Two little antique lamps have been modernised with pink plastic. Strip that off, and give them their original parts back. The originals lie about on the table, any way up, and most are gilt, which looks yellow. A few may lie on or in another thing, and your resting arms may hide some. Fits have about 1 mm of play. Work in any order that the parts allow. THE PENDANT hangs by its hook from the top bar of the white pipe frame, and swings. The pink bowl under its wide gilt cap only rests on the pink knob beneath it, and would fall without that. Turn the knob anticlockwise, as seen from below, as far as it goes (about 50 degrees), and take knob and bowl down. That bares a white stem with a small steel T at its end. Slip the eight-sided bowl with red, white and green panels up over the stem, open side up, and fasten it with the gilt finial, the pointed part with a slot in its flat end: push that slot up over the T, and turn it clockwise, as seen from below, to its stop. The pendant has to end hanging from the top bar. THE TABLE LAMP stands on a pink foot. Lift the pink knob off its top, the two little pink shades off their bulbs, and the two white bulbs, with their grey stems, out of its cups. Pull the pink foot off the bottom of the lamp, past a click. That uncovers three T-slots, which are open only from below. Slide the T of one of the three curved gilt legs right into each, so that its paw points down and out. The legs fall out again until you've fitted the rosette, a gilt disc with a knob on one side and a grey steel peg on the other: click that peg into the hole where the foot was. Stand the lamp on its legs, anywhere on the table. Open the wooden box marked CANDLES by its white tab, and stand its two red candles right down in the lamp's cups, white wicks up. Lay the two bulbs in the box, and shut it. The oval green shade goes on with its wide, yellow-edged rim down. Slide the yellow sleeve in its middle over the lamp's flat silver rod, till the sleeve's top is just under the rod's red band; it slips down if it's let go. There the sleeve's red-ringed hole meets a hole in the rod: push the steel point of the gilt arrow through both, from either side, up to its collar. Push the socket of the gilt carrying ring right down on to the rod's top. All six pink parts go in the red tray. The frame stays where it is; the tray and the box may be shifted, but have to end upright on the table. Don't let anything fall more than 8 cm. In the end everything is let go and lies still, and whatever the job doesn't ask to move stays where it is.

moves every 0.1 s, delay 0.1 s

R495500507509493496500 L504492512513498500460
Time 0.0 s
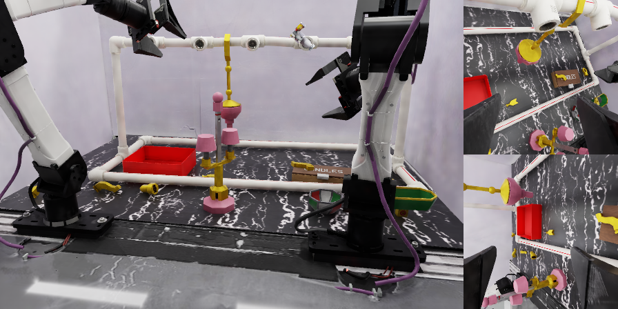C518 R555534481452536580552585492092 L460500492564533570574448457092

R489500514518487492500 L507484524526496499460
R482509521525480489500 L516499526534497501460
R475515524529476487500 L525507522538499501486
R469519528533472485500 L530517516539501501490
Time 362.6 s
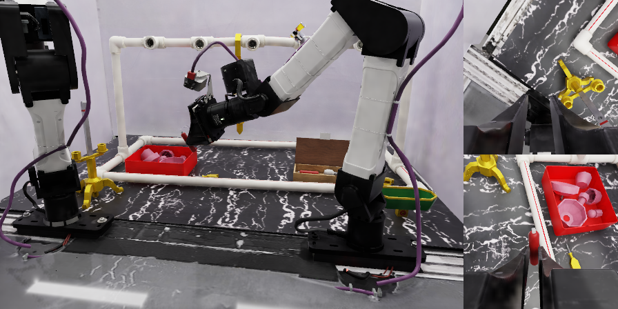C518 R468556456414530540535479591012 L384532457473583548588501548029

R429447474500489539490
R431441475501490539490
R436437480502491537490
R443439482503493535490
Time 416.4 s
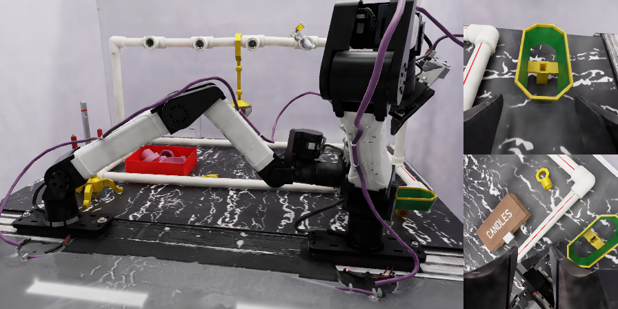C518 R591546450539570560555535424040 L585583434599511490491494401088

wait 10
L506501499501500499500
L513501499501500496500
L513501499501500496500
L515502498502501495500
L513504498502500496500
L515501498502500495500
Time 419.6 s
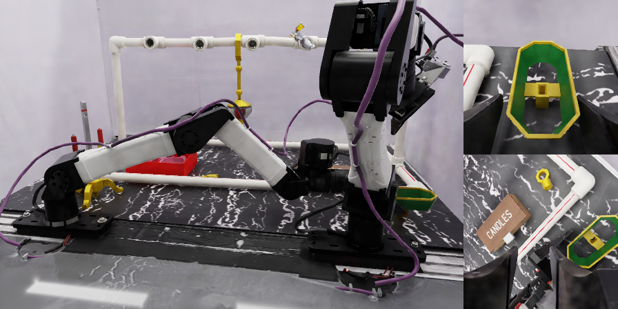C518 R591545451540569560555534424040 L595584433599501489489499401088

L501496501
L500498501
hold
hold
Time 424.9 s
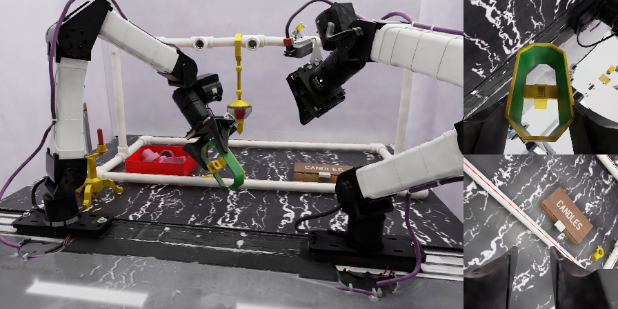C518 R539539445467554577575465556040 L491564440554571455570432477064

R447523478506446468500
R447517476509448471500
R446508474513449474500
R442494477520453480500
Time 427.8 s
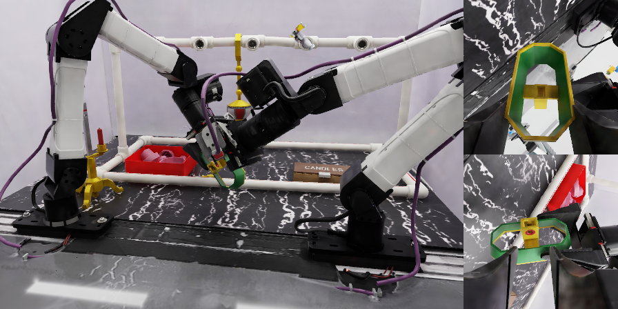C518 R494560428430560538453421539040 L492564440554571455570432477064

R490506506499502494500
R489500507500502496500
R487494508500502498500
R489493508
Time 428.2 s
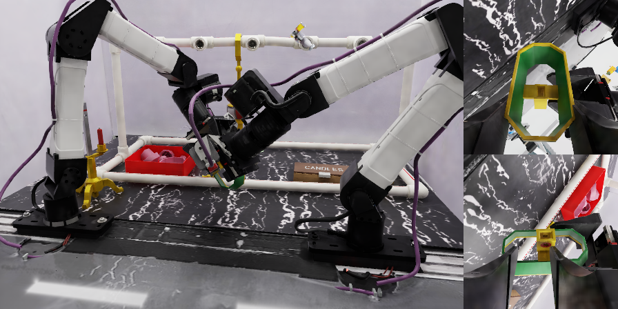C518 R493566428436568536446427541040 L491564440554571455570433477064

R490494508500502498500 L501498499
R491495508500502498500 L502496498
R489496508500502497500 L502495498
R489498508500502497500 L503494497498500497490
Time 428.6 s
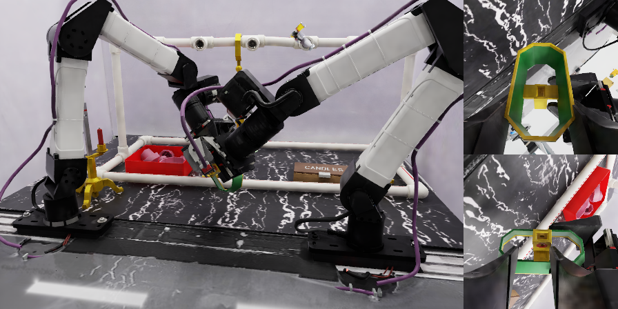C518 R491567429439571537443429542040 L490566441552573457572435476064

R489496507 L504492497498500497490
R491495506 L505491496497501497490
R492494504 L506490495497501496490
R494493503 L504494497
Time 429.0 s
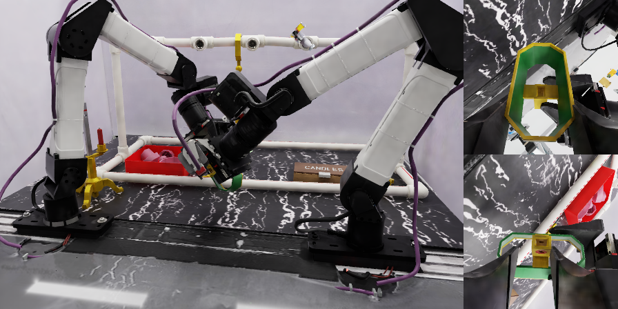C518 R490568430442572537441431542040 L491566440553572456571433478064

R495493503 L502496500
R495493504 L501498502
R496494503 L500499503
R498496502 L500500503
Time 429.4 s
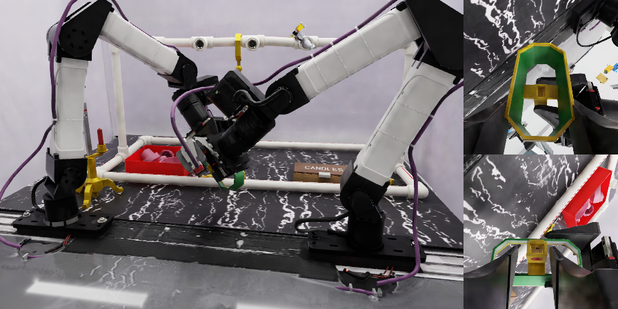C518 R489567430441572537442431542040 L491564439554570454570432479064

L498501502
R502501501 L498501502
R503502501 L498501502
R503502500 L498501502
R502502500 L498501501
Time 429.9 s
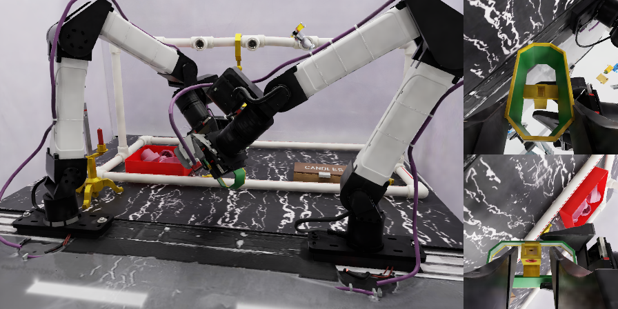C518 R488566431441571537443430542040 L492564440555570454570432478064

L498501501
hold
hold
R500500500500500500469
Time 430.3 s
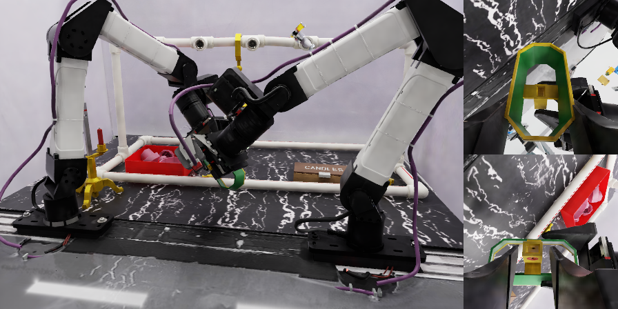C518 R488566431441572537442430543040 L492565440554571455570433478064

R500500500500500500469
R500500500500500500478
R500500500500500500488
R500500500500500500488
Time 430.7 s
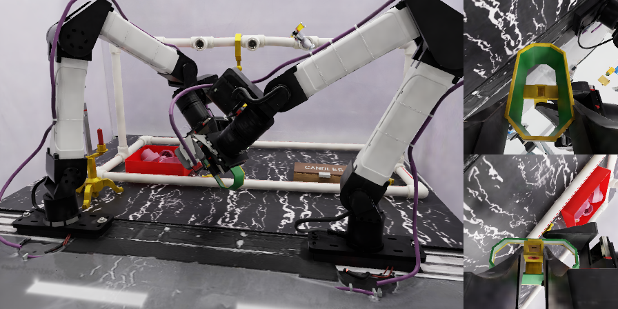C518 R488567431441572537442431543022 L491565440554571455571433478064

R500500500500500500488
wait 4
L500500499500500500514
L499500499500501500514
L495499496499502501512
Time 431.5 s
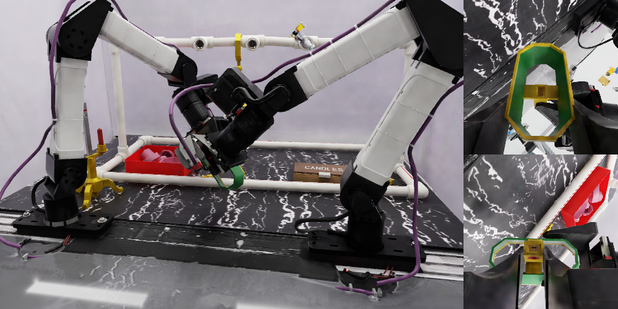C518 R488567431441572537442431543022 L491564440554571456570433477070

L491500494497502503500
L487494499497502503500
L485487504497501502500
L484481510497499502500
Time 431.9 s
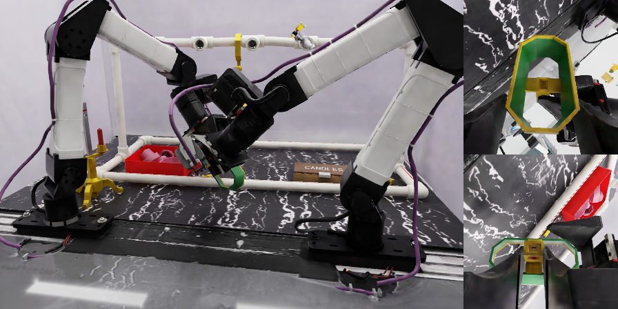C518 R488567431441572537442431543022 L489563439552572454571434475076

L484477515497497501500
L486476510496497502500
R501500500499501501490 L489475505496498502500
R505501502497505502490 L492475502498500502500
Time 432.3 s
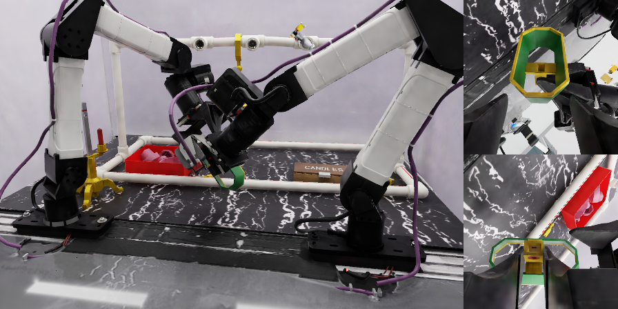C518 R488567431441572537442431543022 L486556444553572455571433476076

R510501504495509504490 L494474503501502501500
R522499513492517508490 L492480511512506498470
R533498519489524511490 L488486517521509495470
R547495528489532515490 L477503525531514494478
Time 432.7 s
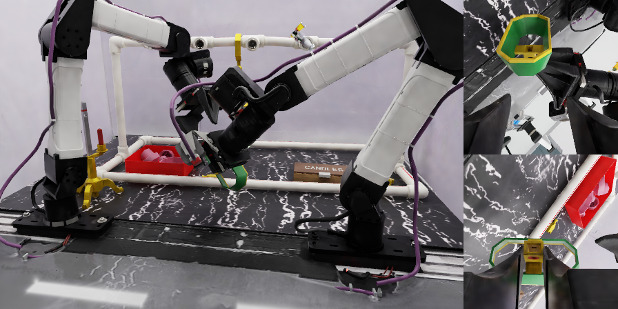C518 R491566433442571540450430551022 L485548445553573457567433469058

R555498532488536516490 L469515531537516494500
R557502531489536516490 L467529543540518496500
R555503530489535515490 L469541551541519499500
R546505523491529513490 L483550555539523502500
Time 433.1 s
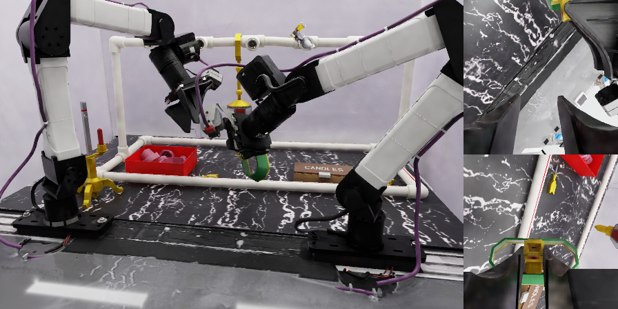C518 R506561446448565555485429569022 L477547452555580475554443438047

R539505519492525512490 L495554556538526505500
R529507512494518509490 L509557558536530506500
R524507508496514506490 L519563562534531508500
R514508502497508503490 L524563564531530509500
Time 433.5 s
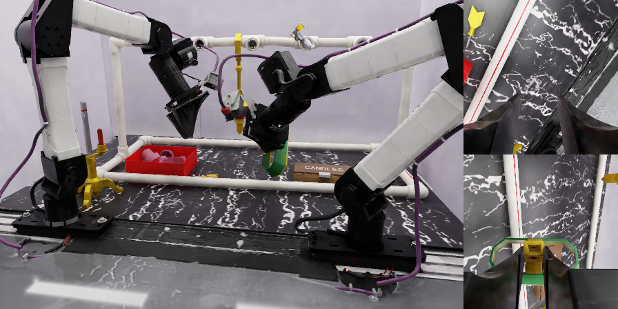C518 R518560454457563565512433573022 L474558466550586491536470411047

R507508498498504502490 L526558564530528508500
R503508496 L524547557526524505500
R503508496 L524539551523520503500
R503508496 L520534537517515503500
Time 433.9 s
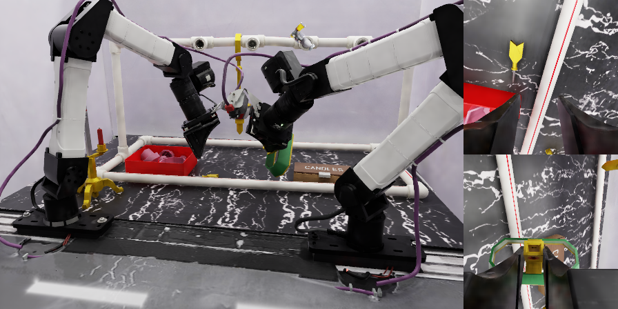C518 R520560455458562566517434573022 L480574480542591499511494401047

R503508496 L516533525511511504500
R502506497 L510526516507506503500
R500502499 L507518511504503502500
L505512509503500501500
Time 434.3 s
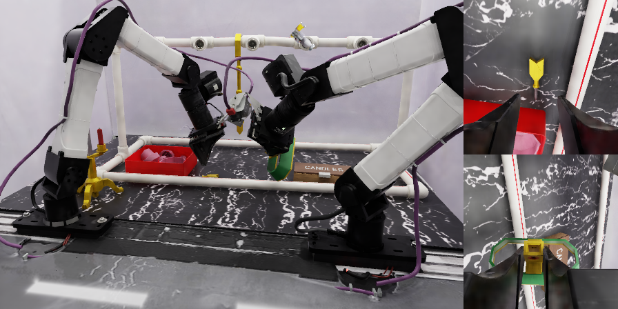C518 R521562454459564565517435574022 L483580486541591503499503400047

R499498501 L504512507
L504512506
L503512506
L503512504
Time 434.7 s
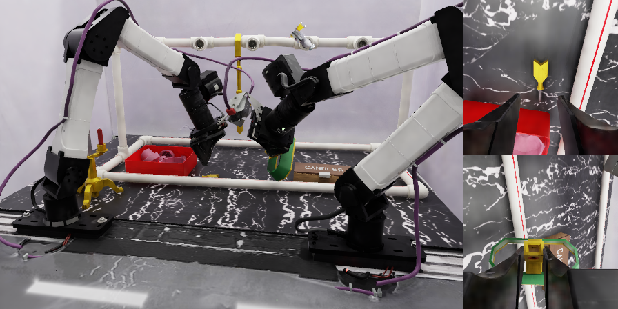C518 R521562454459564565518435574022 L484581487541591504498506400047

L502509502
L501504501
hold
hold
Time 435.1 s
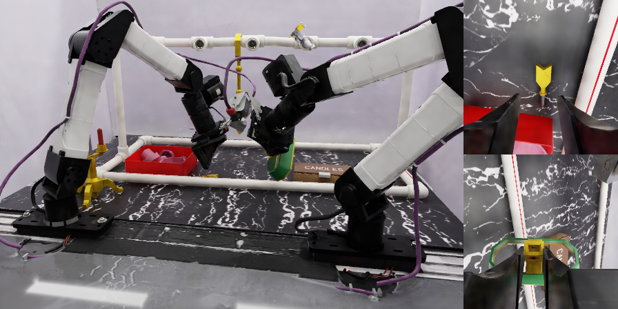C518 R521562454459563566518435574022 L484584488540592505498506400047

hold
hold
L502505499499500501500
L504512499498501503500
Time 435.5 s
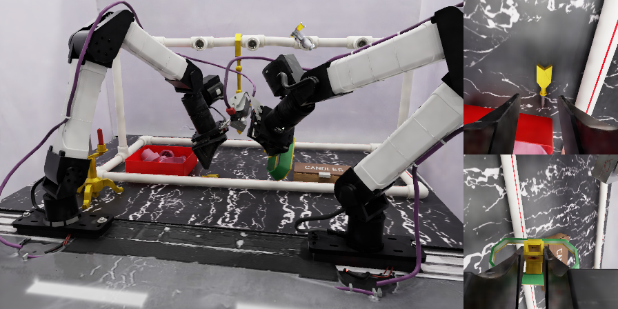C518 R521562454459563566518435574022 L484584488540592505499506400047

L504511499498501503500
L505514499497501503500
L503513498497501503500
L504511499498501502500
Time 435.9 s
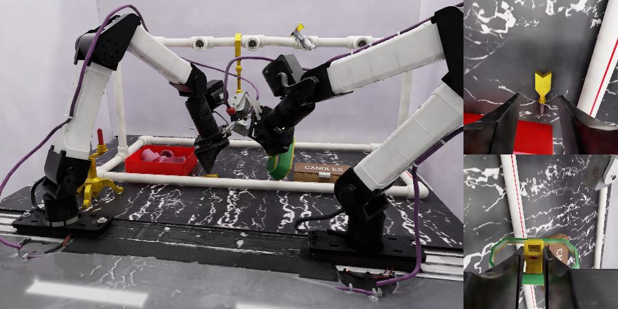C518 R521562454459563566518435574022 L486587488538593503498504400047

L503509498498501502500
L502509498498501502500
L503508499
L503509499498501502500
